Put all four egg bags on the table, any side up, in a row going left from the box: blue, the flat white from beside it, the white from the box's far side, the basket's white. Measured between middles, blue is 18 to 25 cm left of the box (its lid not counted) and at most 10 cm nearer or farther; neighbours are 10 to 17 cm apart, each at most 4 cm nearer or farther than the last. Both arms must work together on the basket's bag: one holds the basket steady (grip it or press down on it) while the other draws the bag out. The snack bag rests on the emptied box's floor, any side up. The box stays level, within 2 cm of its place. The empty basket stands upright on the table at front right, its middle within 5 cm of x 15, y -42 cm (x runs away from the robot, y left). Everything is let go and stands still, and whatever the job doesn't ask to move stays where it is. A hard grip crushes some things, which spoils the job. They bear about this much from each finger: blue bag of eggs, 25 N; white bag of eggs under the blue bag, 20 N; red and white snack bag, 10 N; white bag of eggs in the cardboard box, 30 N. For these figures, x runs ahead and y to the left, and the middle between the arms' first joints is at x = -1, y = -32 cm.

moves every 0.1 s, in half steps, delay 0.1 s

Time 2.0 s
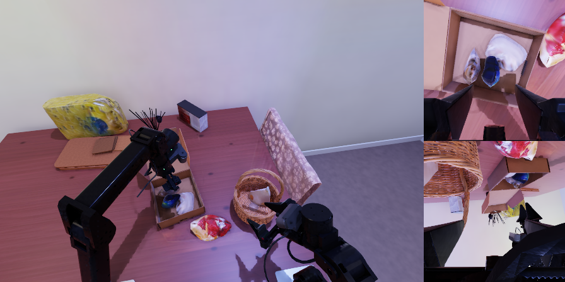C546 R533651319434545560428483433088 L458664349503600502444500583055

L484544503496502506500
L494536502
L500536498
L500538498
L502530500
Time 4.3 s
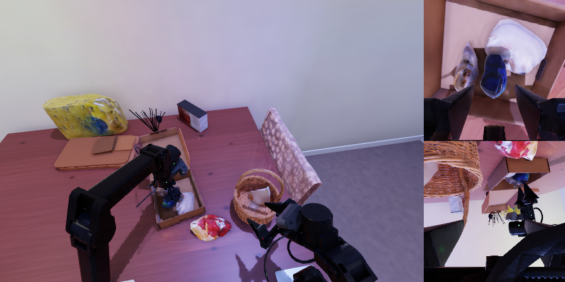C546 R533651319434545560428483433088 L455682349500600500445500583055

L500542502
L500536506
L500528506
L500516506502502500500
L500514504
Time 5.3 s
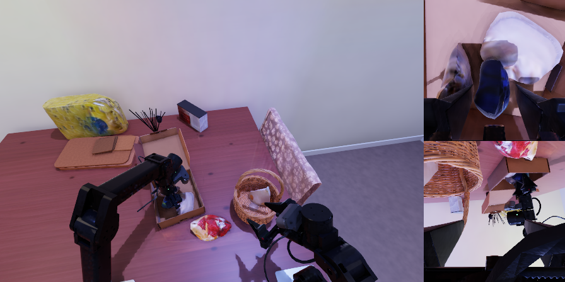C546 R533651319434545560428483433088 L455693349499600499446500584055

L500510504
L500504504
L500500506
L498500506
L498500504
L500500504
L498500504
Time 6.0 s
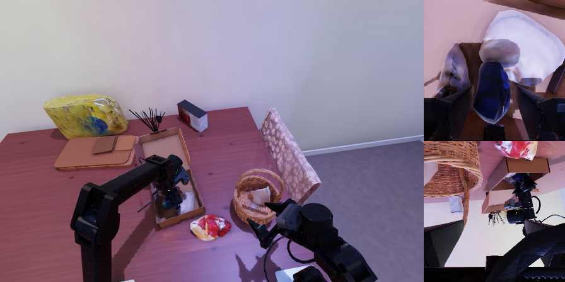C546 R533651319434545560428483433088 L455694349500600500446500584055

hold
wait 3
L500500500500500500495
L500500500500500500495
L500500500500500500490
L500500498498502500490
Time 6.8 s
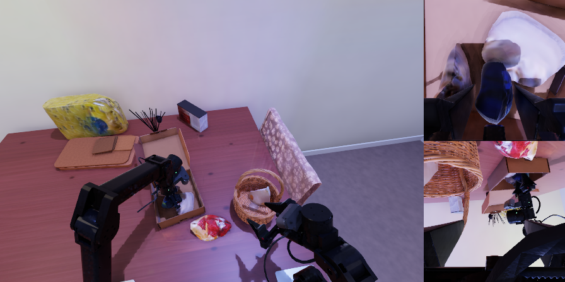C546 R533651319434545560428483433088 L455694350499600500446499584048

L500500498498502500490
L500500498498500500490
L502500498500500500490
L502500498500500500490
L502500498500500500490
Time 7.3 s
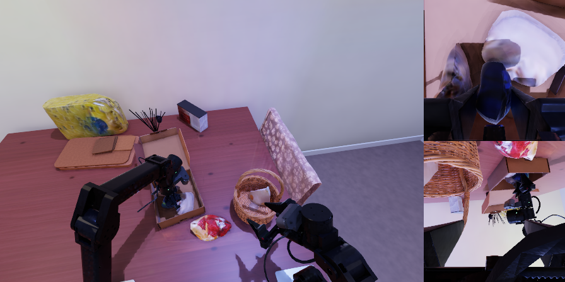C546 R533651319434545560428483433088 L455695350499600500446500584036

L502500498500500500490
L500500500500500500490
L500500500500500500495
L500500500500500500495
L500500500500500500495
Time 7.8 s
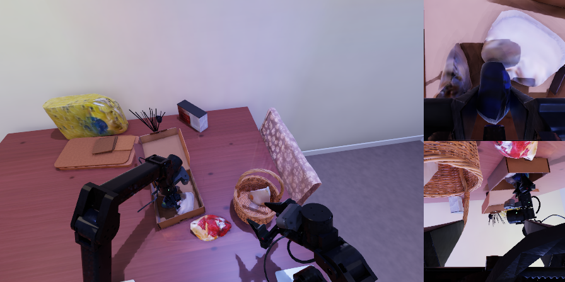C546 R533651319434545560428483433088 L455695350499600500447500584034

L500500500500500500505
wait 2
L502456500
L504412500
L502382500
L496380496
L465420485496504500500
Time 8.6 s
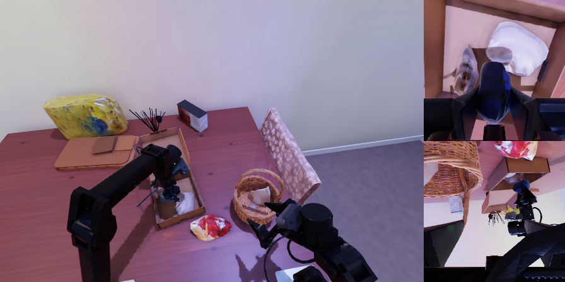C546 R533651319434545560428483433088 L456676351500600501447499585034

L437454481496508500500
L429474485498508500500
L429486485500510500500
L429492485500514500500
L425496486502514500500
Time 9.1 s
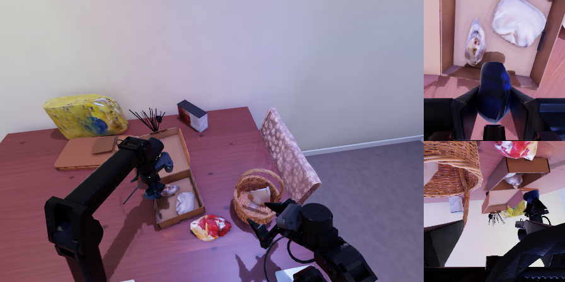C546 R533651319434545560428483433088 L441670346500600499451501587034

L425498488502514500500
L423496488502512500500
L425496488502514500500
L423498488502514500500
L423500488502514500500
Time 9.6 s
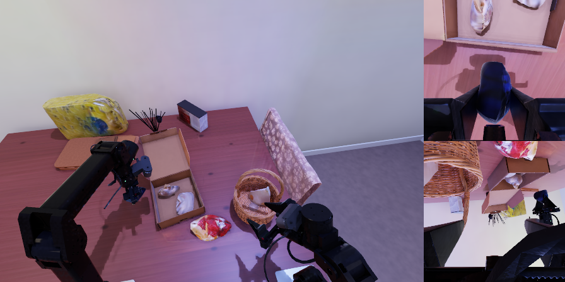C546 R533651319434545560428483433088 L422670343500600499458501591034

L425502486502514500500
L437524489502512500500
L449546490502512502500
L460552495502510502500
L476556500504506500500
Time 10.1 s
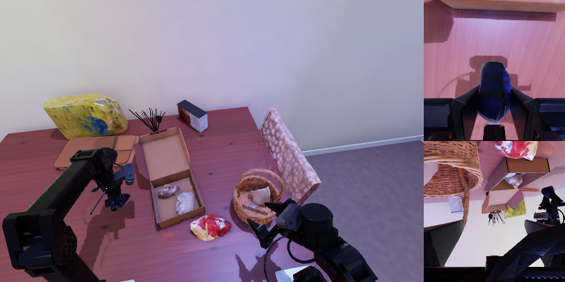C546 R533651319434545560428483433088 L409677339500600498464501593034

L490556505
L498552506
L500542506
L500530504
L500524504
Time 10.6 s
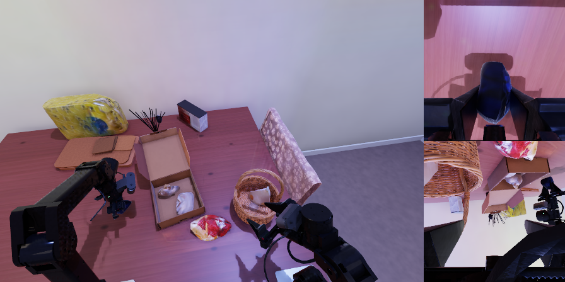C546 R533651319434545560428483433088 L407689339499600499465500594034

L500520504
L500518502
L500516502
L500514502
L500514502
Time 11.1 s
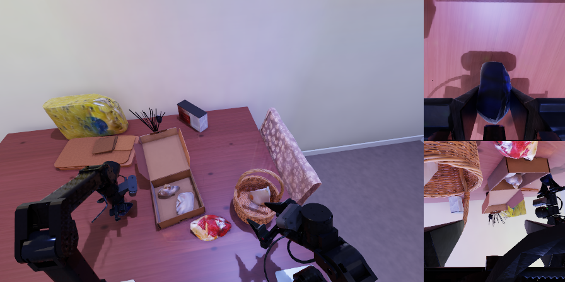C546 R533651319434545560428483433088 L407693340499600500465500594035

L500514502
L500510502
L500504500
hold
hold
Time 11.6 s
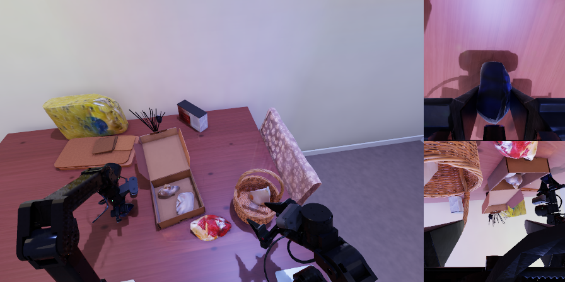C546 R533651319434545560428483433088 L407695340499600500465500594035

hold
hold
L500498500500502500527
L500498500500500500527
L502500500500500500518
hold
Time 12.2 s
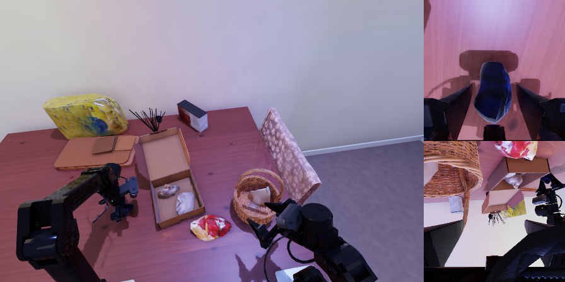C546 R533651319434545560428483433088 L407695340499600500465500594061

hold
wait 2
L500452500
L500404500
L519382509500502500500
L539392511496506500500
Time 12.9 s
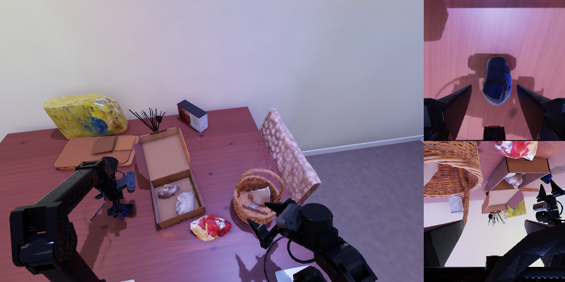C546 R533651319434545560428483433088 L408681342499600503466497594061

L559438516494508500500
L567474523494508500500
L568494527494508500500
L545496521
L545498521498504498500
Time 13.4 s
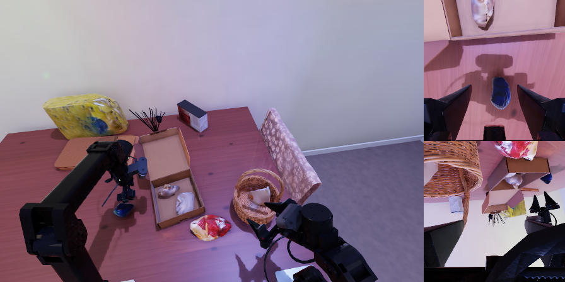C546 R533651319434545560428483433088 L423672348499600501474499597061

L554500528498506500500
L570502535500510500500
L551502522
L547504521498504500500
L554502528498506500500
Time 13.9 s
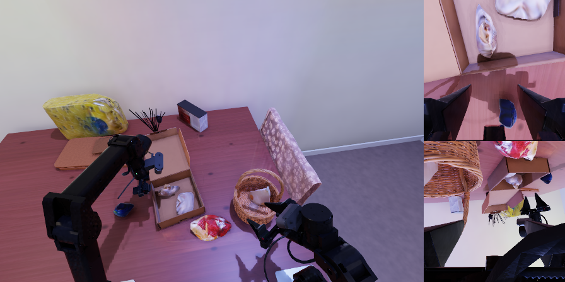C546 R533651319434545560428483433088 L434672354499600500480500598061

L562504533500508500500
L549504522498506500500
L531516516
L521526512498502500500
L521530512
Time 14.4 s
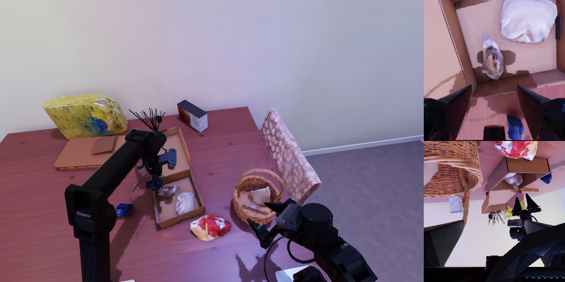C546 R533651319434545560428483433088 L445674360499600500485500599061

L519524511
L515522509500502498500
L511518509
L512518507
L512518507
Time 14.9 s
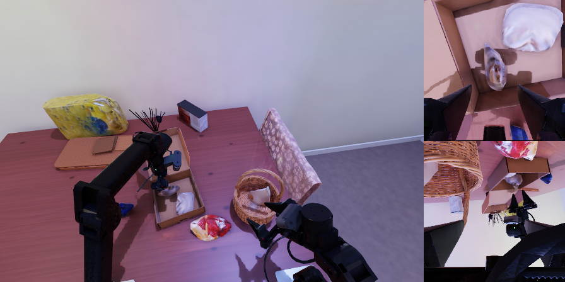C546 R533651319434545560428483433088 L448678361500600500486500599061

L512516505
L510514505500502500500
L506510504
L504508504
L500506502
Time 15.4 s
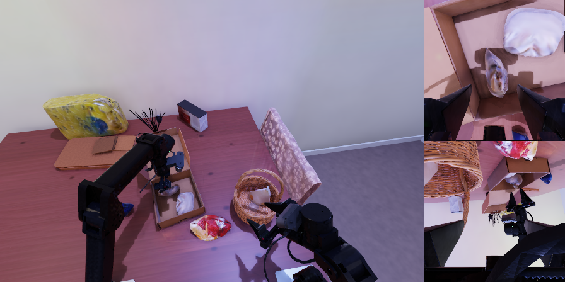C546 R533651319434545560428483433088 L450680362500600501487500599061

L500506502
L500504502
L500504502
hold
hold
hold
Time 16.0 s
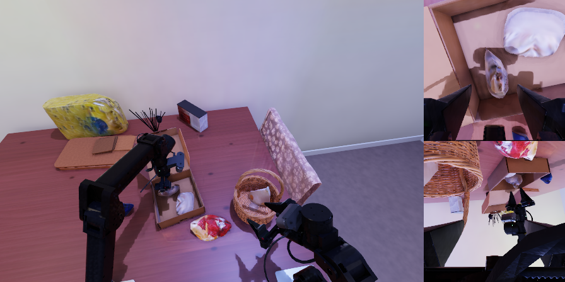C546 R533651319434545560428483433088 L450681362500600500487500599061

hold
L496520498500496500500
L492540497498494500500
L494548498498494500500
L498540500
L502534500
L502520500
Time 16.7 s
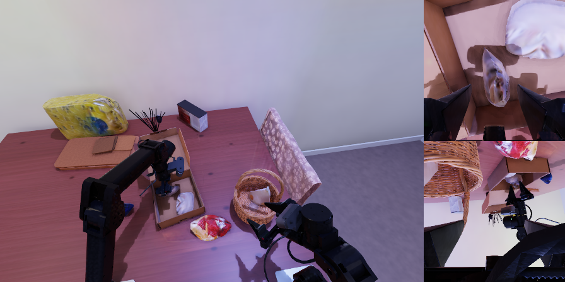C546 R533651319434545560428483433088 L449690362500600499485501599061

L502518500
L500518498
L500520498
L502518498
L502518498
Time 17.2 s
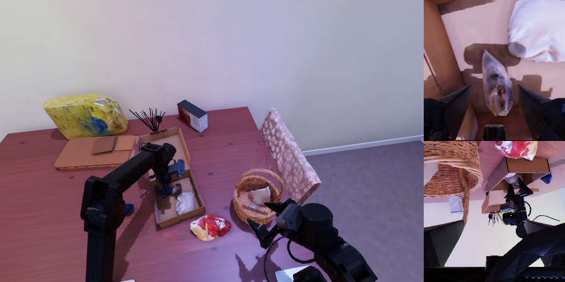C546 R533651319434545560428483433088 L449693362500600500485500599061

L500518496
L502514496
L500508500
L500506500
L500506500
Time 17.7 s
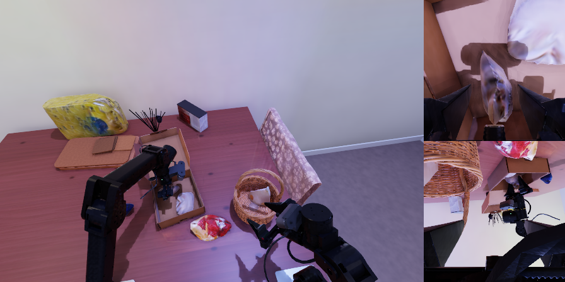C546 R533651319434545560428483433088 L449695362500600499484501599061

L500506502
L500506502
L500504502
L500504502
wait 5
L500500500500500500495
L500500500500500500495
L498498498500500500490
